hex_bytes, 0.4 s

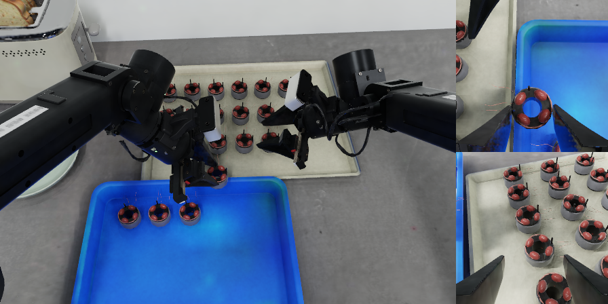R 67 542 432, -81 55 18, 23 2 97, 50. L -27 527 341, 59 81 2, 6 -2 -100, 35. Camera 604, 0 81 59, 100 0 0

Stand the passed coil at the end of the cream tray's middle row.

85965587994F7FF71D6E77FF76A7F2800800800C56
